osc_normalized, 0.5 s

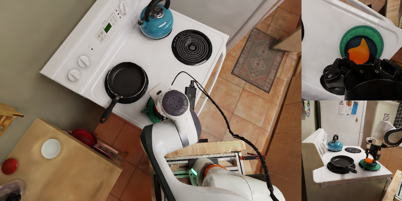R 347 217 56, 14 -3 -99, -97 19 -15, 75. Camera 225 300 749, 22 -2 -97, -6 -100 1

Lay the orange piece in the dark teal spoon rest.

[0.000, 0.001, -0.070, 0.000, 0.000, 0.000, -0.43]
